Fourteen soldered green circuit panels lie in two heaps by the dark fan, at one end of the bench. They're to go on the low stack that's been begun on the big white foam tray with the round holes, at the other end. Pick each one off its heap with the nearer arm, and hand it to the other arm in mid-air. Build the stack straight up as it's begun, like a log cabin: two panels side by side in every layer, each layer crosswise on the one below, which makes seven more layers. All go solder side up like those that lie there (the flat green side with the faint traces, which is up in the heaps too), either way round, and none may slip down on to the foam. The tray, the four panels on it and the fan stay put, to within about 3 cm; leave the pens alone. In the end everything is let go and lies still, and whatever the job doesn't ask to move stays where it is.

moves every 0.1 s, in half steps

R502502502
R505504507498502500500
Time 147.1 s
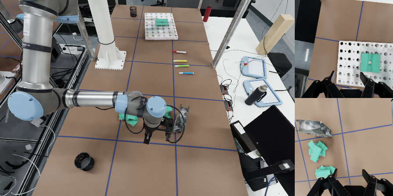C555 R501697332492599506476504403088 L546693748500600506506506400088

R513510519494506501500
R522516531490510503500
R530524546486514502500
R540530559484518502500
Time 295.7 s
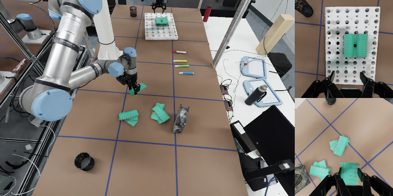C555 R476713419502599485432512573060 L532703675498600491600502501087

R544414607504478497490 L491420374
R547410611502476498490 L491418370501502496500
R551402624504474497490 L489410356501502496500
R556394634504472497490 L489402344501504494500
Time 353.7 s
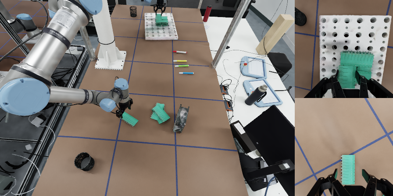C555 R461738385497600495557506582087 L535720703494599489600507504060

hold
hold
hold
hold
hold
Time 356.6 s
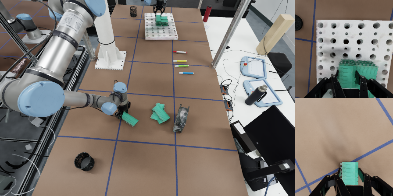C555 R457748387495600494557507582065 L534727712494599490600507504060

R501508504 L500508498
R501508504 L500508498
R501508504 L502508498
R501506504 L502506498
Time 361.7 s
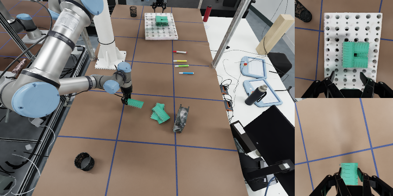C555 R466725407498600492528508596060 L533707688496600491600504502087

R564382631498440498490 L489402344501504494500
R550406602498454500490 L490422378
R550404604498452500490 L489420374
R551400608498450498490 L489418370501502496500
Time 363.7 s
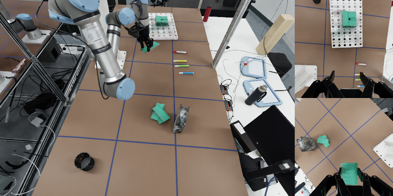C555 R498665475510599495429510570060 L528656606506600493600493496087

R562382633500440498490 L487400344501504494500
R548406605500454498490 L490422378
R550402606500452498490 L489420374
R551400610502450498490 L489418370501502496500
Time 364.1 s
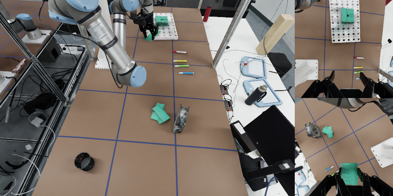C555 R505653489511599497416511553060 L526645590508599494599491494087

R558390621502446498490 L489408356501502496500
R562382633502440498490 L487400342501504494500
R548406605502454498490 L490422376
R550402606502452498490 L489418372
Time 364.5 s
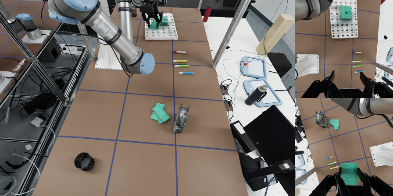C555 R511640503512599500406511533060 L525635573510599494599489493087

R551398610500454498490 L489416368501502496500
R556390622500452498490 L489408356
R554394616500460498490 L488412362501502496500
R550402606500470498490 L489420374
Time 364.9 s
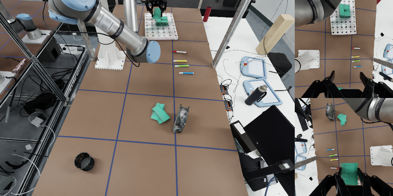C555 R518628516513599503402512515060 L524625557512599494599488492087

R536430576502480500490 L492442410
R523454549502488500490 L494462442
R514474528 L496478468
R506486515 L498490484
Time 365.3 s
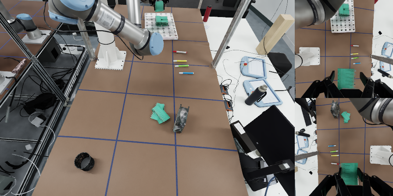C555 R521622523512599504401512509060 L523619548513599495599487491087

R505492507 L499496494
R503494504
R502496502 L501502504
L501504506
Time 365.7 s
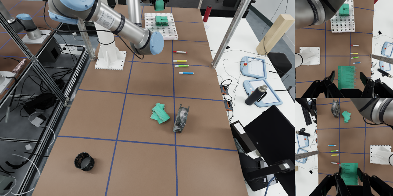C555 R521621524513599504401512508060 L523618547513599495599487491087

L501504506
L501504506
L501504504
hold
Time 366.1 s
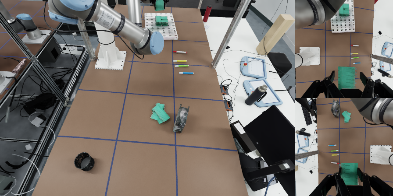C555 R521621524513599504401512508060 L523619547513599495599487492087

hold
hold
hold
hold
L500500498498500500485
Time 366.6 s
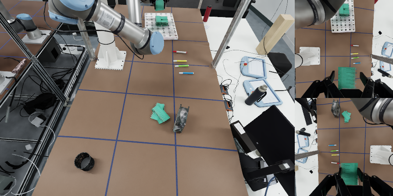C555 R521621524513599505401512508060 L523619547513599495599487491087

L501502496498498500485
L501504496498498500485
L501506496
L501506496500496502500
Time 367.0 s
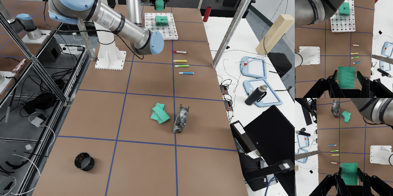C555 R521621524513599504401512508060 L523619547513599494599487492072

L499506496
L499506496
L499506496
L499506494500496502500
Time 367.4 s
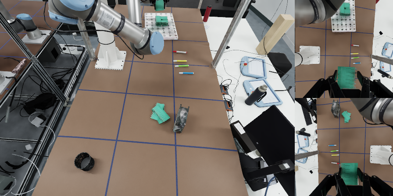C555 R521621524513599504401512508060 L524620547512599494599487493072

L497506494
L497506494
L497506494
L497506494
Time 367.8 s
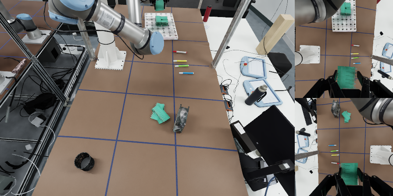C555 R521621524513599504401512508060 L524620546512599494599488495072

L497506496
L497504496
L498504498500500500460
L498504498500500500460
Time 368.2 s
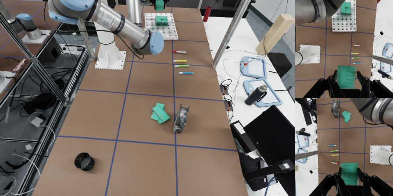C555 R521621524513599504401512508060 L524621546512599494599488495072

L498504498500500500460
hold
R498500502500500500528 L500502500500500500467
R498498502500500500528 L500502500500500500467
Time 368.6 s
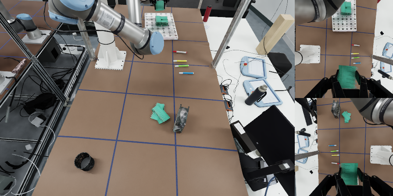C555 R522621524513599504401513508060 L523621545512599494599488495060

R498498502500500500528 L500502500500500500467
R498498502500500500528
R498498502500500500526
R498498502500500500509
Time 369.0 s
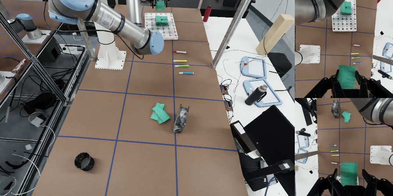C555 R521621524513599504401512508088 L523621545512599494599488495060

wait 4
L506506503
L523522509
L549548522
L582580540500498502490
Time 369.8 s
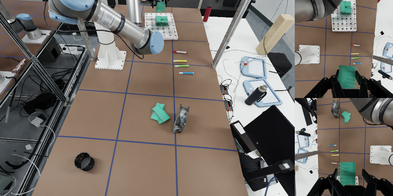C555 R521621524513599504401512508087 L526624546512599494599488495060

L617614563
L646650594
L669680631502496502490
L636646613
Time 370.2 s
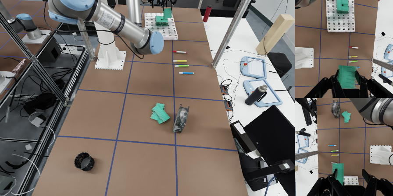C555 R521621524513599504401512508087 L541640556511599494599489496060

L644664646
L648680688500496502490
L618644658
L624666707499496504490
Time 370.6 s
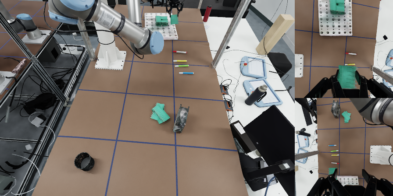C555 R521621524513599504401512508087 L556658572510599495599490497060

L588622660
L593646714
L567610669
L568636727498496502490
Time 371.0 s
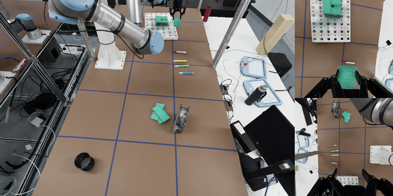C555 R521621524513599504401512508087 L568676596509599495600491498060

L548602679
L544626740
L529594690
L519614748498496500490
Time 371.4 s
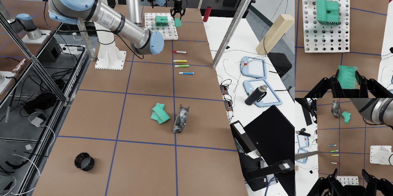C555 R521621524513599504401512508087 L574690621508600494600492499060

L509586692
L492602745496496501490
L489576689
L469590736496496503490
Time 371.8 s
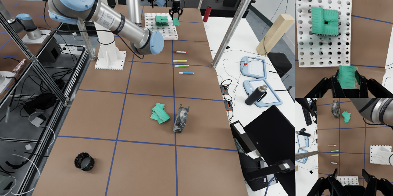C555 R521621524513599504401512508087 L574702647508599493600492501060

L447594767496496503490
L450576720
L432576735496496501490
L419568729
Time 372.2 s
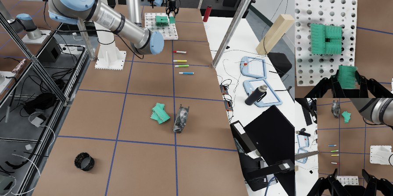C555 R521621524513599504401512508087 L568712675507599492600493503060

L410562720496496501490
L411554695
L427538649
L449524600
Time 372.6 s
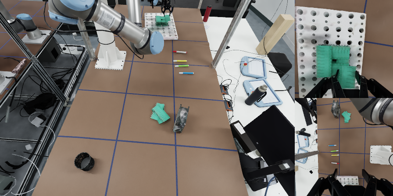C555 R521621524513599504401512508087 L558719698507599491600493504060

L469514559
L484506530
L494502515
L499500508
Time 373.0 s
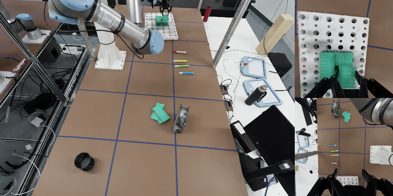C555 R521621524513599504401512508087 L555720703507599491600493504060

L501498504
hold
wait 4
R502502500500502500500
R508510497500506500500
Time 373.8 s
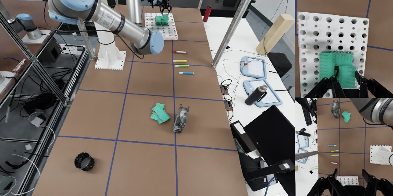C555 R521621524513599504401512509087 L555720704507599491600493504060

R517524492502512500500
R528540486502522502500
R540558479502530502500
R551574471504540503500
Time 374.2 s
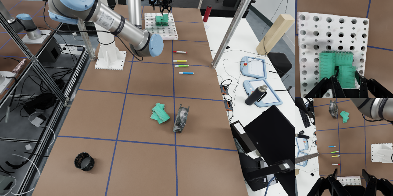C555 R524625523513599504402512516087 L555720704507599491600493504060

R560592462504548503500
R568610451506556503500
R575624440506564503500
R579640425506572503500
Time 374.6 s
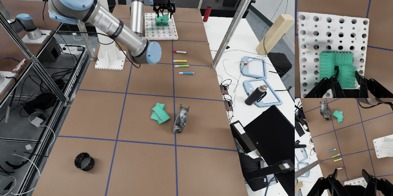C555 R532637518512599503408510538087 L555720704507599491600493504060

R579652411507578505500
R579664395509584505500
R575672379509588505500
R571680364509592505500
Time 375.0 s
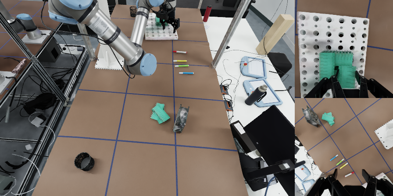C555 R541656506511599503426507567087 L555720704507599491600493504060

R562686346509596505500
R552688332509598505500
R537644366507576505500
R527644355507576505500
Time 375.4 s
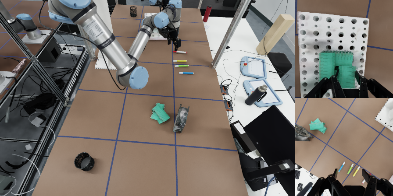C555 R548678488510599502456503590087 L555720704507599491600493504060

R518646344507578505500
R509656321507588505500
R498664299507594505500
R495628339506574503500
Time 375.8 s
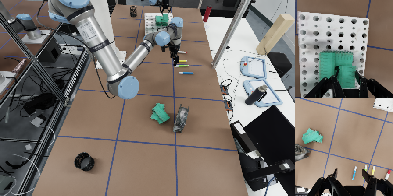C555 R549696469509600502489499599087 L555720704507599491600493504060

R484624331506576503500
R473622324506576503500
R460626308507582505500
R447626295507586505500
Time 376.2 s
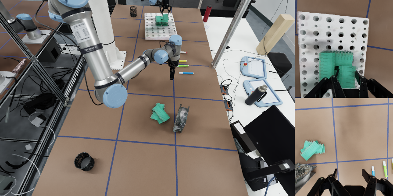C555 R547711448508600502521497598087 L555720704507599491600493504060

R436620291507588505500
R426610294505586505500
R419600303504582503500
R417586315504576503500
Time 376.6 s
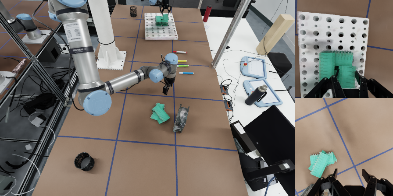C555 R539724424506600502554495584087 L555720703507599491600493504060

R415574330504568503500
R419562347504562503500
R424552367504554503500
R435542390503546504500
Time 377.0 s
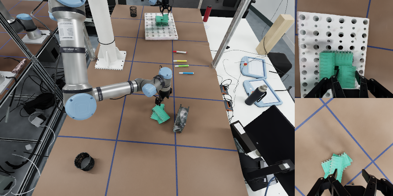C555 R529732405505600502574495567087 L555720704507599491600493504060

R446532412502536502500
R461522437500526502500
R474512459500516500500
R485506476500510500500
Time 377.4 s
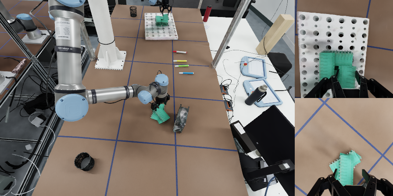C555 R524735396505600502582495557087 L555720703507599491600493504060

R492504487
R497502492
R499502496
hold
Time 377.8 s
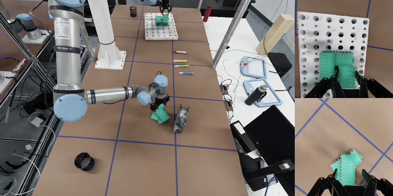C555 R523736395505600502583495556087 L555720703507599491600493504060

hold
hold
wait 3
R497506506500498500478 L499506510
R493512511500498502478 L499508520
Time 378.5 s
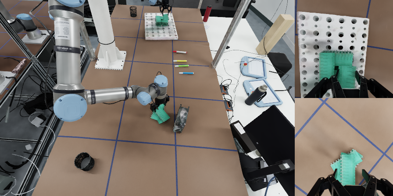C555 R523736395505600502583495556087 L555720704507599491600493504060

R490516515500498502478 L498512529
R486520520 L498512533
R487520522500500502489 L498512533
R490518519 L498510529
